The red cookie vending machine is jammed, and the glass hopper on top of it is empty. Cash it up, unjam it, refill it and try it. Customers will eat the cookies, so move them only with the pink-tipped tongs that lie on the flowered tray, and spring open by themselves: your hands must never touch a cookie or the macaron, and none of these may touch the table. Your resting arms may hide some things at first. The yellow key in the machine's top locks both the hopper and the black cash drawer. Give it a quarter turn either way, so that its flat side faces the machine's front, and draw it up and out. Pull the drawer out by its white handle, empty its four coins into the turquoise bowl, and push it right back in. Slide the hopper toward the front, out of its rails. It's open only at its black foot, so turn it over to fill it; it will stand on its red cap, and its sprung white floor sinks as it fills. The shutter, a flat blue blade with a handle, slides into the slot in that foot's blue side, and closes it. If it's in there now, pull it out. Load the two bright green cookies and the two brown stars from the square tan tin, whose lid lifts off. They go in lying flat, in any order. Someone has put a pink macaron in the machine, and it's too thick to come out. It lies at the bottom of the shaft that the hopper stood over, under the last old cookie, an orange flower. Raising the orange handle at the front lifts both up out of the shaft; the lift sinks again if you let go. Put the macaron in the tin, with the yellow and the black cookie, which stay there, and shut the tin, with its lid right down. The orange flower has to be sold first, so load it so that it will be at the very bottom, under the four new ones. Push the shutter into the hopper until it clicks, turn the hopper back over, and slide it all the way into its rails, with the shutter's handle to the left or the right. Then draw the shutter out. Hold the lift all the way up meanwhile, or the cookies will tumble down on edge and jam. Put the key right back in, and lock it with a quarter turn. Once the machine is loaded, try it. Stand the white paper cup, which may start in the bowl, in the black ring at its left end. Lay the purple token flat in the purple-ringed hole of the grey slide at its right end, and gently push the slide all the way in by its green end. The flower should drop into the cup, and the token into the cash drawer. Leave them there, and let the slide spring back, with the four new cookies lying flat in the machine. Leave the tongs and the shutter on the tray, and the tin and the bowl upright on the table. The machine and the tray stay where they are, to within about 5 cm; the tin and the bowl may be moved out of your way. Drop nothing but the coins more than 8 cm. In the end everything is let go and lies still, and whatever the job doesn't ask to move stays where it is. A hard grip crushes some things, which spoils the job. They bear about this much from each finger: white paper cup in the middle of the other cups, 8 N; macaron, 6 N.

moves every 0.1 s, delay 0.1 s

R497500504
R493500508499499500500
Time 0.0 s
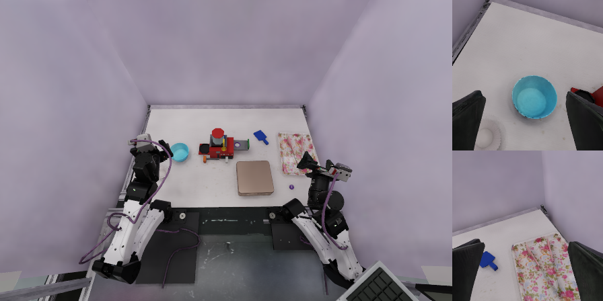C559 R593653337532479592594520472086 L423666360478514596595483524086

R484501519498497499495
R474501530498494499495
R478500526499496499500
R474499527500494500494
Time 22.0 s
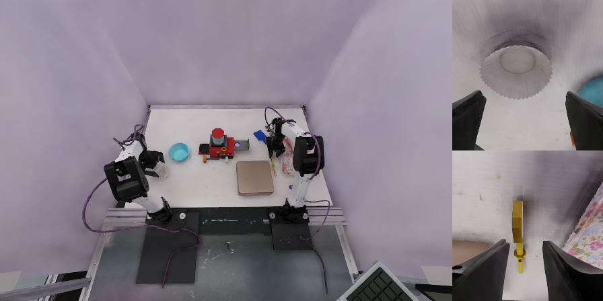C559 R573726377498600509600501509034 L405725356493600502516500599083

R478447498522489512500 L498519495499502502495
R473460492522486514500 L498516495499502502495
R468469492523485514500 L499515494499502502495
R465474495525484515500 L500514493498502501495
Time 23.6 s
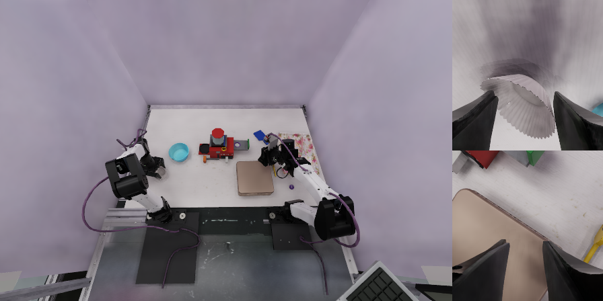C559 R548710364444556561579515559034 L405732355492600501518501598059

R467476498528483515500 L500499500500500500495
R469478497527484514500 L501499500500500500495
R470479496526485513500 L501499500500500500495
R472478496525487513500
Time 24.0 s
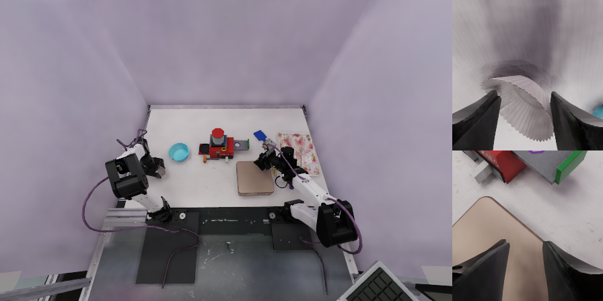C559 R541712363433541562571511570034 L405732354492600500518501598053

R475476497524488512500
R477478497522489512496
R479480497519489511500
R482482496516491509500
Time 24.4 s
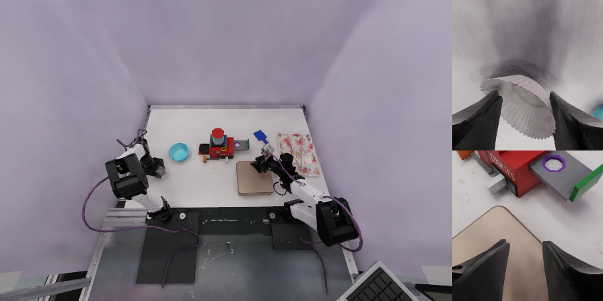C559 R537712362426527562565506575031 L405732354492600500518501598051

R485483496513492508500
R486483495511493506500
R488488494508493505500
R489492493506493505500
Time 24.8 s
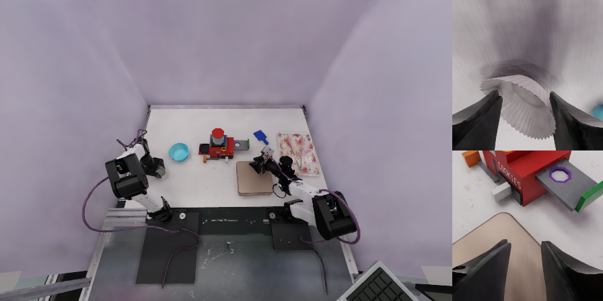C559 R535712362424521561563503578031 L405732354492600500518501598051

R490494493505494504500
R491493494505495504500
R492489495506495504500
R492487496506496504500
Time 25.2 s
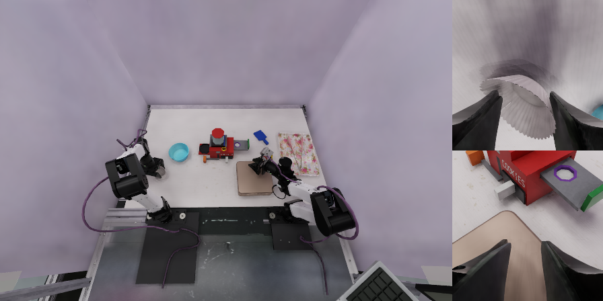C559 R534713361423520560562503579031 L405732354492600500518501598051

R492489496505496504500
R493490495504496503500
R494491496503496503500
R496493497502497502500
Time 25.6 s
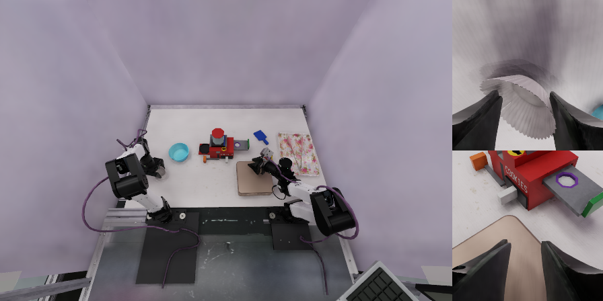C559 R533711360421517559560502580031 L405732354492600500518501598051

R497495498502498501500
R499497499
hold
hold
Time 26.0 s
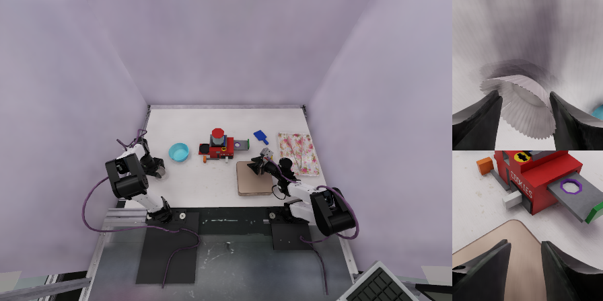C559 R532710360420515557558502581031 L405732354492600500518501598051

hold
hold
hold
hold
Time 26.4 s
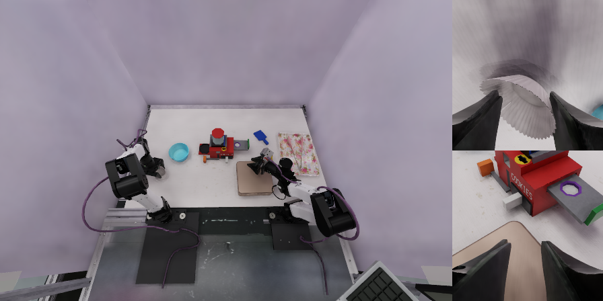C559 R532710360419515557558502581031 L405732354492600500518501598051

hold
hold
hold
hold
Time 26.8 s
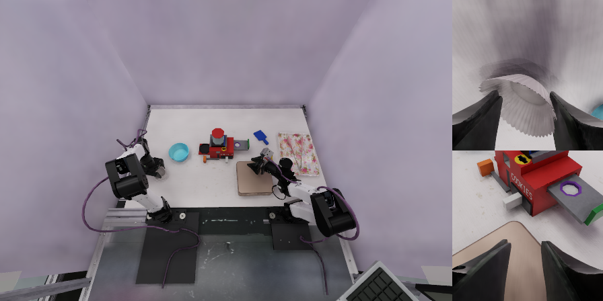C559 R532710360419515557558502581031 L404732354491600501518501598051

hold
L500499502500500500509
L500498504500499500509
L501497506500500500520
L501496508500499500514
L501495511500499500522
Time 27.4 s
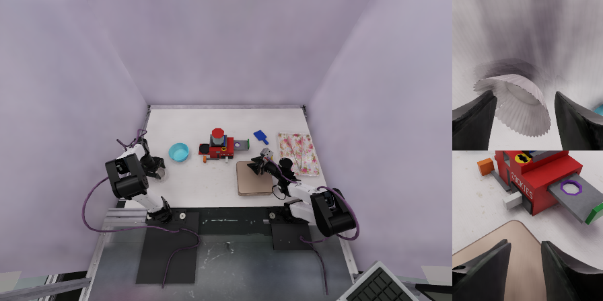C559 R532710360419515557558502581031 L405731354492600500517501598072

L501494512500500500513
L502490509499500500511
L503487505
L503483501498500498500
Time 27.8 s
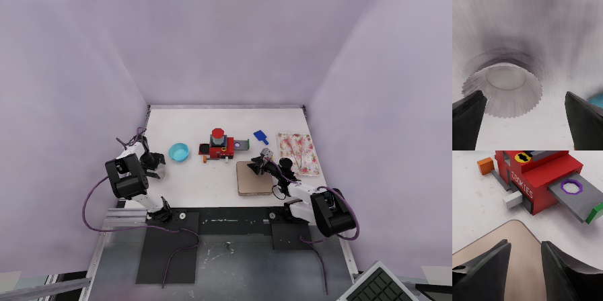C559 R532710360419515557558502581031 L404728357491600501517500598086

L504479499498500498500
L503476496499501495500
L503473493499500493500
L501478494500500493500
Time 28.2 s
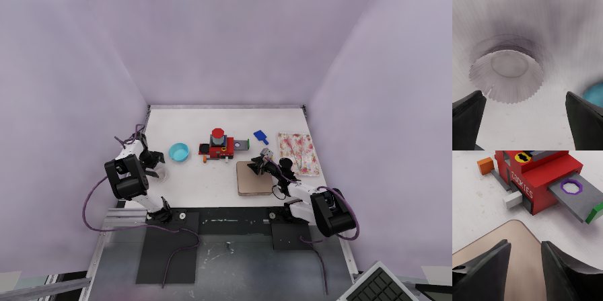C559 R532710360419515557558502581031 L405723356493600499517502598086

L500483495500500494500
L501490498500501495500
L502493501501502496500
L502495503502502497500
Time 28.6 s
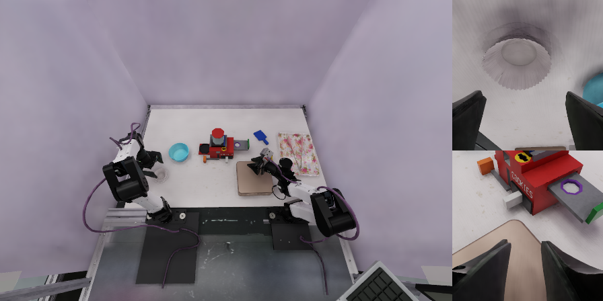C559 R532710360419515557558502581031 L404720353496600497516503599086

L501495504502502498500
L501496505502501498500
L500496505
L500496505
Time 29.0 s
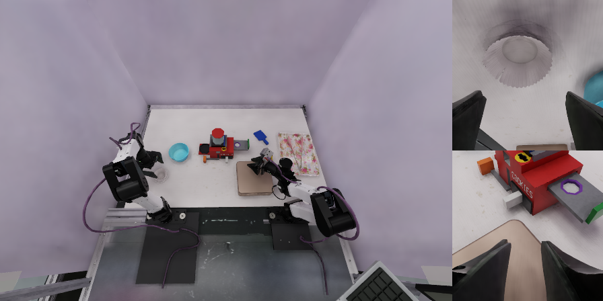C559 R532710360419515557558502581031 L405719354497600498517503599086

L500498503
hold
hold
hold
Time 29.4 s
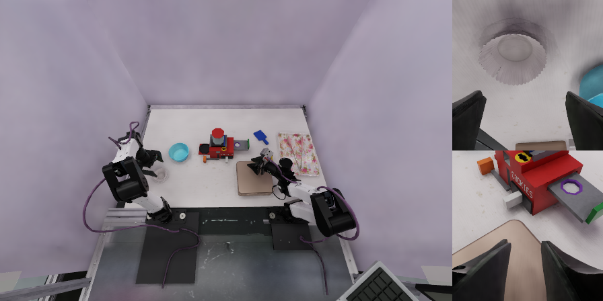C559 R532710360419515557558502581031 L405718355498600499517501598086

hold
L498503499501500503500
L496505498502500505500
L496509494502500506500
L497514490501500507500
L497515489500500506500
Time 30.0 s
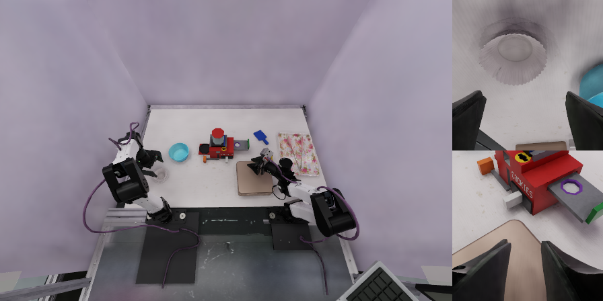C559 R532710360419515557558502581031 L405719353496600501517500598086

L497514492500500506500
L497510496500500505500
L498508497500500504500
L497511499501500504500
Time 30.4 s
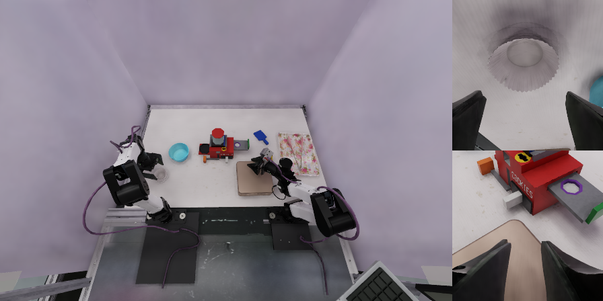C559 R532710360419515557558502581031 L405721351494600500517501598086

L497515501501499503500
L497519500501499503500
L497521501501500503500
L497519500
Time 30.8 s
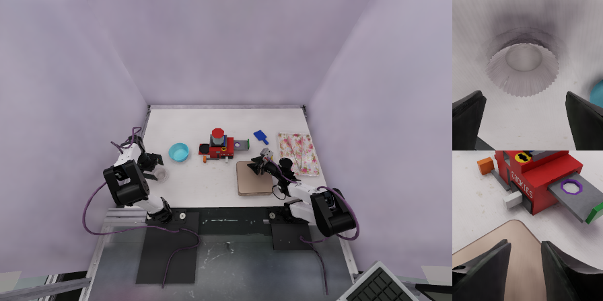C559 R532710360419515557558502581031 L404723352493600502517500598086

L498519500
L498519499
L499521498
L499519496
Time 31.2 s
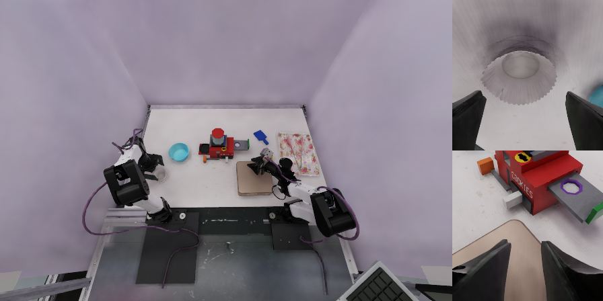C559 R532710360419515557558502581031 L404726352493600503517498598086

L499519496
L499518496
L500518496497500501500
L500515495497500501500
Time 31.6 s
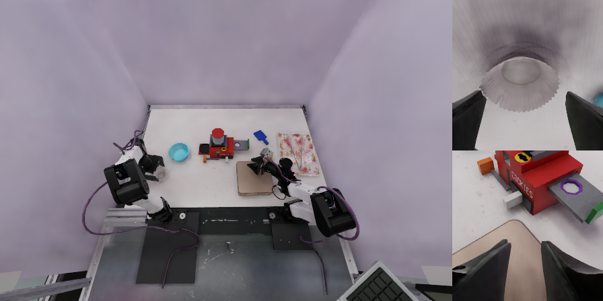C559 R532710360419515557558502581031 L404728352493600503517498598086

L500513496497500501500
L500511496498500502496
L500510496
L500511495
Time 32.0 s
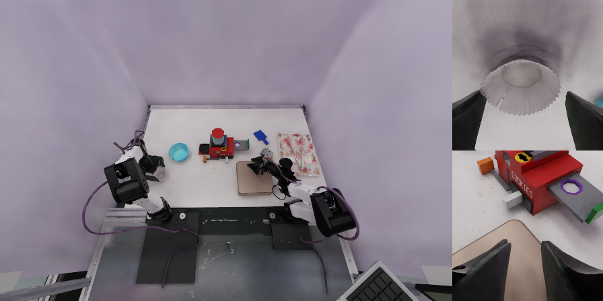C559 R532710360419515557558502581031 L404729352493600503517499598083

L500509495
L500506498
L499503500
L500501501500500500495
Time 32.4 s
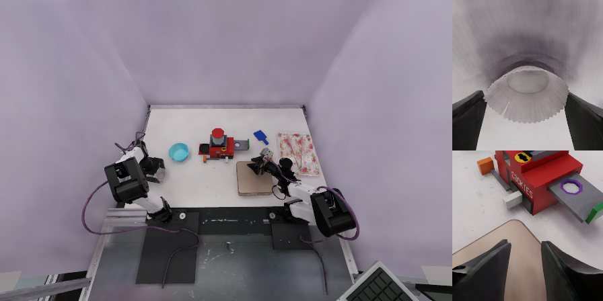C559 R532710360419515557558502581031 L404731351491600501517501598083

L501500500500500500495
L501500500499500499495
hold
hold
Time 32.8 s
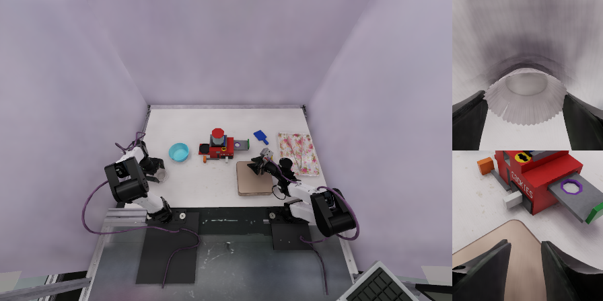C559 R532710360419515557558502581031 L404732351491600500518501598077

hold
L501497500500500500495
L501497501500500500495
L501497500500500500495
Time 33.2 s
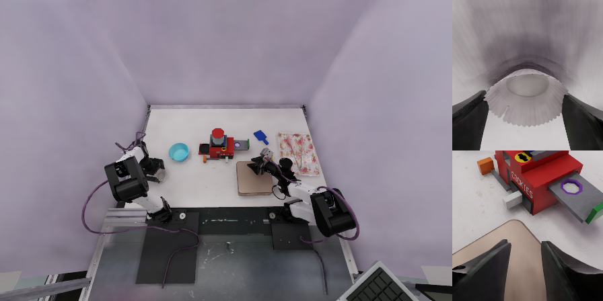C559 R532710360419515557558502581031 L404732351491600500518502598073

L500498500
L499498501
L499498501
L499498501
L499498502
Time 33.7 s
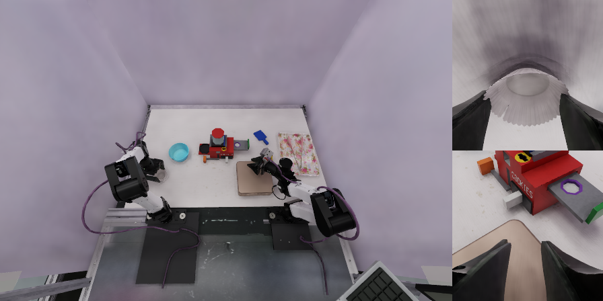C559 R532710360419515557558502581031 L404732350492600500518502598072

L499498502501499500495
L499498502501499500495
L499498502501499500495
L499499502
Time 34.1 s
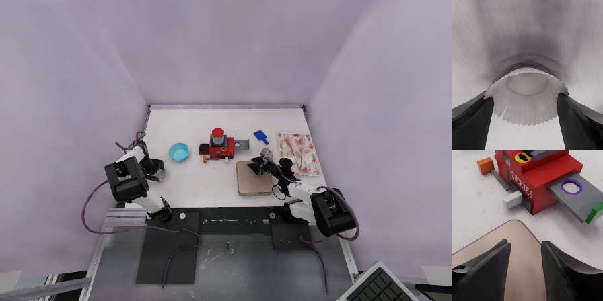C559 R532710360419515557558502581031 L404732351492600500517502598067

hold
hold
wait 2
L500500500501500500495
L501500500500500500495
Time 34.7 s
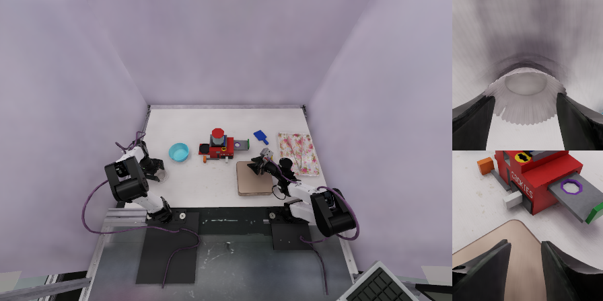C559 R532710360419515557558502581031 L404732351491600500517501598065

L501500500500500500495
hold
hold
hold
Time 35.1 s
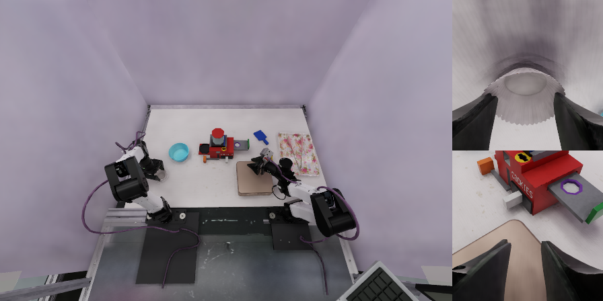C559 R532710360419515557558502581031 L404732351491600500517501599061

L500500499500500500495
L500500499500500500495
L500500499500500500495
hold
hold
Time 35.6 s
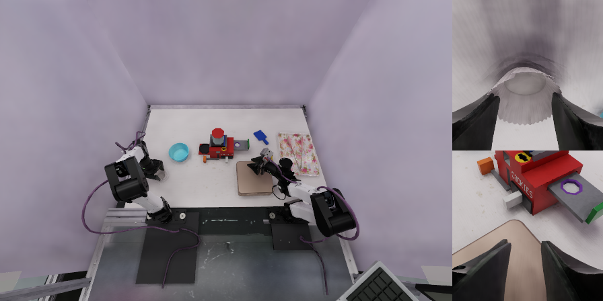C559 R532710360419515557558502581031 L404732351491600500517501599056

hold
L500500499500501500495
L500500499500501500495
L501500499500501500495
hold
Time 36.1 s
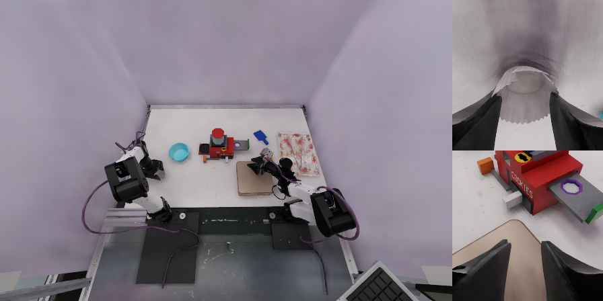C559 R532710360419515557558502581031 L404731351491600500517501599052

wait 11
L501494497
L502487495498500499500
L502475494
L502464496
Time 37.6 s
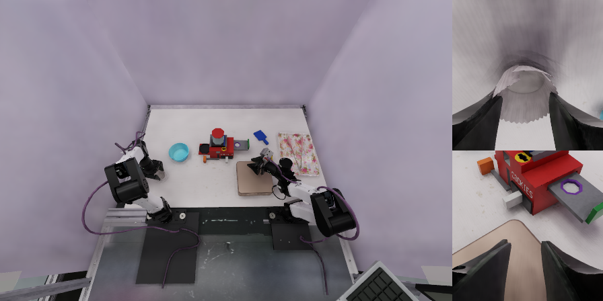C559 R532710360419515557558502581031 L405730349492600499517503598051

L499455502
L498451505500499500500
L502456507500498500500
L507461509
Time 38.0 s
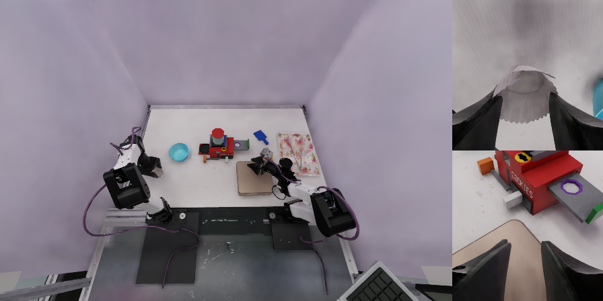C559 R532710360419515557558502581031 L404717350491600500517501598051

L518474516499497499500
L528483526500496499500
L526492524500495499500
L528498528500494498500
